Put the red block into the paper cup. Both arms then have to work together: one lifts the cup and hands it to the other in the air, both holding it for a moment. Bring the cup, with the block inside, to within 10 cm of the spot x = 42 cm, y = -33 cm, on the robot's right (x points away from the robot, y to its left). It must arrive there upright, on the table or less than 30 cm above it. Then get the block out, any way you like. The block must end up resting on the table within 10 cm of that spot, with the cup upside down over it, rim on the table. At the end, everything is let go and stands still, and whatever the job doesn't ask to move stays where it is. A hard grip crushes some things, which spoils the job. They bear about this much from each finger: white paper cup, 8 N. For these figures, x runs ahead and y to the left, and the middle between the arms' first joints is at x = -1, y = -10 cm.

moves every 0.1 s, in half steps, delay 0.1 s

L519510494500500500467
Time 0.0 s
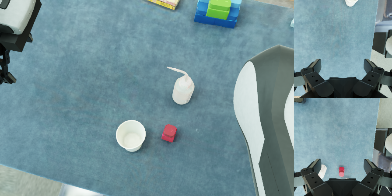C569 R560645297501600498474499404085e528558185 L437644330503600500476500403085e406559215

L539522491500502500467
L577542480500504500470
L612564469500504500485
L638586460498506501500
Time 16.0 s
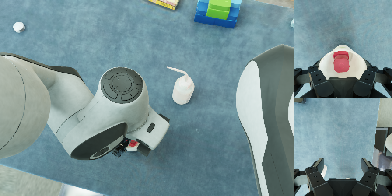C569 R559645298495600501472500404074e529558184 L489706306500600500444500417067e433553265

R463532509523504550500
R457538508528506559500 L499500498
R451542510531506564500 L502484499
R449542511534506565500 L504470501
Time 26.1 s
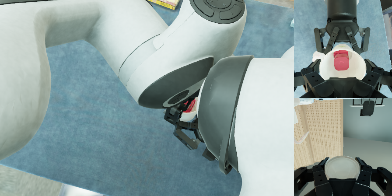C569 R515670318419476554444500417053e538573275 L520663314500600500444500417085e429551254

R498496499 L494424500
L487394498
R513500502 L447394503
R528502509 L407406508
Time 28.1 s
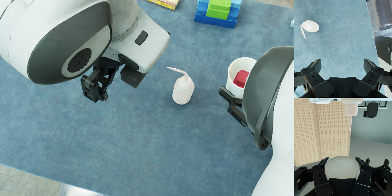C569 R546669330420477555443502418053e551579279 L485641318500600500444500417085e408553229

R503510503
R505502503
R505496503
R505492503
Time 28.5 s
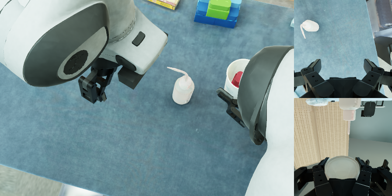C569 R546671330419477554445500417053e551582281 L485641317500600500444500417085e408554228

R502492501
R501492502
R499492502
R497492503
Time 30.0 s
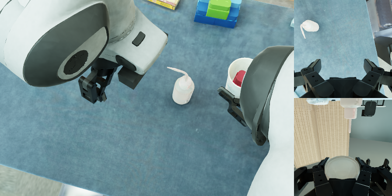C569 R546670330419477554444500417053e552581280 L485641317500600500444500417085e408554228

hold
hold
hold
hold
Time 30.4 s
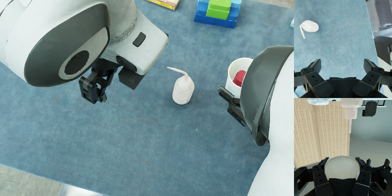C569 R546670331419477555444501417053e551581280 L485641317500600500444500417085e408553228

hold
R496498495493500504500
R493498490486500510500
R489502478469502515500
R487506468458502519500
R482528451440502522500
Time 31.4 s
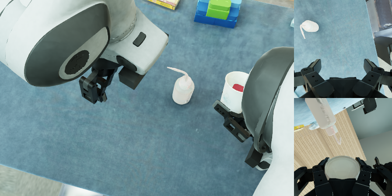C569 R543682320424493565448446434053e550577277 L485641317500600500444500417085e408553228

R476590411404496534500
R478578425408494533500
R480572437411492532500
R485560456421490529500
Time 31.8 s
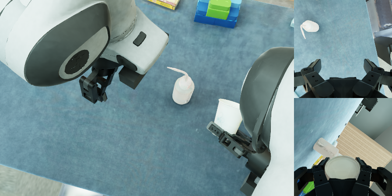C569 R540696309426513566460413472053e549577277 L485641317500600500444500417085e408553228

R491552469427490528500
R497536482436488523500e484498501
R502524491442488521500e484494496
R506512500447486518500
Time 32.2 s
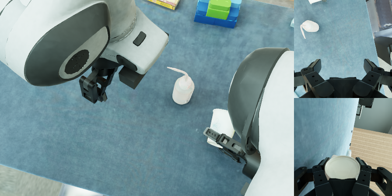C569 R539704306423525559476404510053e546576277 L485641317500600500444500417085e408553228

R507502508451486516500
R508498512451486516500
R508496514451486516500
R511490518445486518500
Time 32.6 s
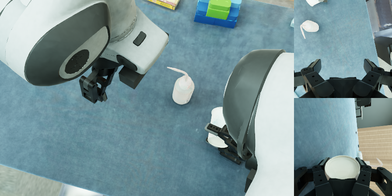C569 R540704309420531551486407535053e544574275 L485641317500600500444500417085e408553228

R514484519439486520500
R518478526428486523500
R520474534420486525500e496498499
R524478539414486527500e500512513
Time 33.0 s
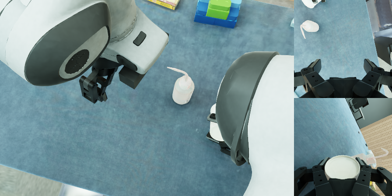C569 R541701314414535538500426567053e542573274 L485641317500600500444500417085e408553228

R525484543412486528500
R524494539414486527500
R522506531415486531500
R524524518419484530500
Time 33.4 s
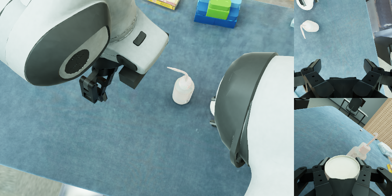C569 R542696322410534526509456589053e542574276 L485641317500600500444500417085e408553228

R526542509424484526500
R527550500436484523500
R524552497445482520500e532592566
R520542490462482513500
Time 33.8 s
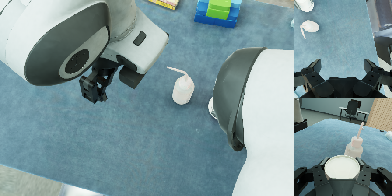C569 R544698326406529516513489598053e544581282 L485641317500600500444500417085e408553228

R517530487478482509500
R513514473487484506500
R508500462492486502500
R504492455494486502500
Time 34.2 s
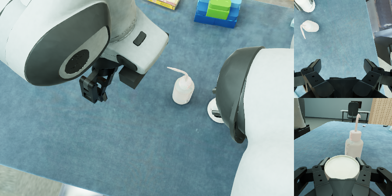C569 R544701326404527512512497599053e546586285 L485641317500600500444500417085e408553228

R501484448494486502500
R504472455496488501500
R505462467496490501500
R506456477498490501500
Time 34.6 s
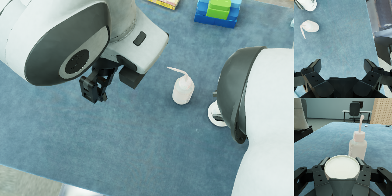C569 R544698324404526511511498599053e546584283 L485641317500600500444500417085e408553228

R506454484498488501500
R503466480496488501500
R502480477496488499500
R500492473496488499500
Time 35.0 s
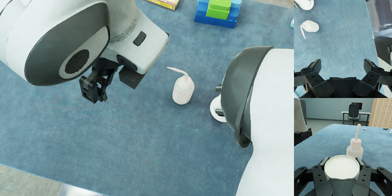C569 R545693326404526512511497599053e546582282 L485641317500600500444500417085e408553228

R502498470496488499500
R501500468496488499500
R502500470496488499500
R502500477496490499500
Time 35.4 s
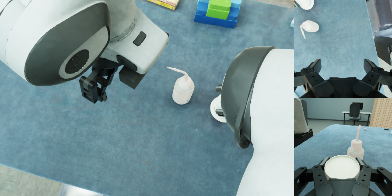C569 R545693324404526509509498600053e546581281 L485641317500600500444500417085e408553228

R502500485498492501500
R502502493
R501504498
R502506501
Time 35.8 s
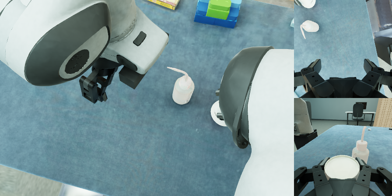C569 R545692322404526506506500600053e545581281 L485641317500600500444500417085e408553228

R502506501
R502506501
R502506501
R502506501
R502506501
R502506501
R502504501
hold
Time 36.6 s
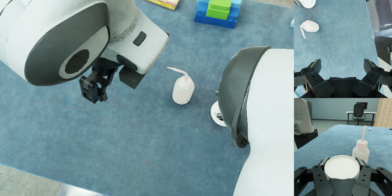C569 R545693322404526505505499600053e545582282 L485641317500600500444500417085e408553228

hold
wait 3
R498512507
R494524514
R492536517
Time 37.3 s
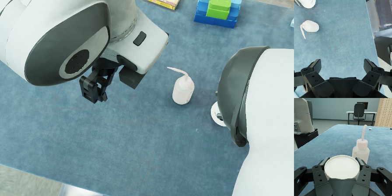C569 R545694322404526505505499600053e545583283 L485641317500600500444500417085e408553228

R493546519
R495548518
R497546518502506501500
R500532521502508501500
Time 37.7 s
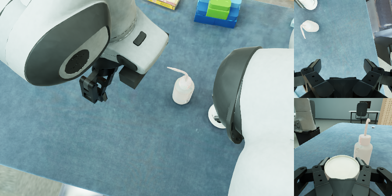C569 R544700322404527501501500600053e545587285 L485641317500600500444500417085e408553228

R502520522502510501500
R503510524504510501523
R501504525504510501523
R501502525504510501522
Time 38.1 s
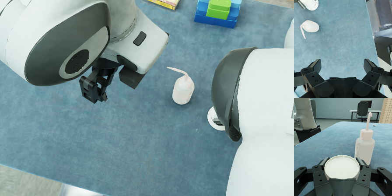C569 R544701322404526502502500600066e546588287 L485641317500600500444500417085e408553228

R499504519502510501510
R499504511500506500500
R499504504
hold
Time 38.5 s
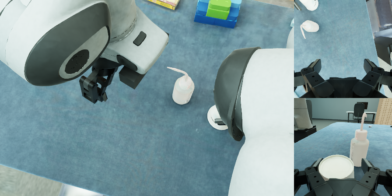C569 R544702324404526506505498600076e546589286 L485641317500600500444500417085e408553228

hold
R506484498
R516468497
R526448497
R534426496
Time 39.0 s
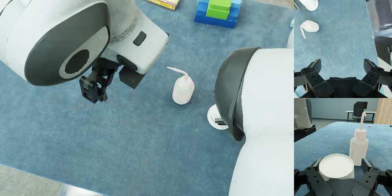C569 R545701325404526506506498600076e547588286 L485641317500600500444500417085e408553228

R538398495
R541380490
R539370484
R538366481498494499500
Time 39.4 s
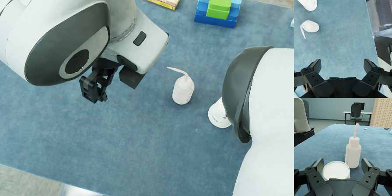C569 R552687327404526509509497600076e548582281 L485641317500600500444500417085e408553228

R529386477496494499500
R520406475496494499500
R507438475496492501500
R498464473494492502500
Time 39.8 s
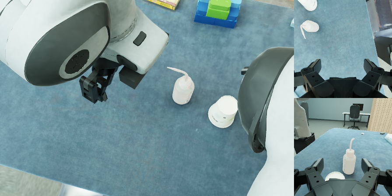C569 R557676327404526510510496599076e549576276 L485641317500600500444500417085e408553228

R494480473494492500500
R494486473494492500500
R494486473494492500500
R494486473494492500500
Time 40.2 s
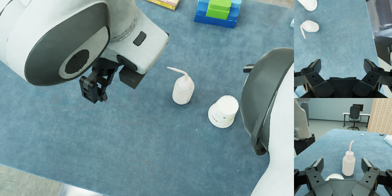C569 R556675326404526509509497600076e549575275 L485641317500600500444500417085e408553228

R496486478496494501500
R496486487
R498488492
R497492497
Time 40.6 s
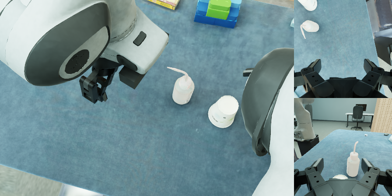C569 R556674324404526506506499600076e549574274 L485641317500600500444500417085e408553228

R498498499
R496502499
R498504499
R498504501
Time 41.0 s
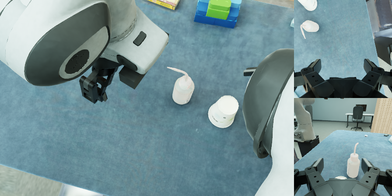C569 R556673324404526506506499600076e549573274 L485641317500600500444500417085e408553228

hold
R502504501
R502504501
R502504501
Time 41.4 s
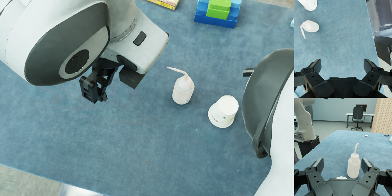C569 R556673323404526506506499600076e549573274 L485641317500600500444500417085e408553228

R502504501
R501504502
R501504502
R501504502
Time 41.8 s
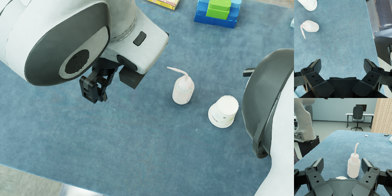C569 R556673323404526506506499600076e549573274 L485641317500600500444500417085e408553228

hold
hold
hold
hold
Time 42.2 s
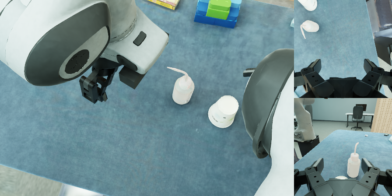C569 R556673323404526506506499600076e549573274 L485641317500600500444500417085e408553228

done
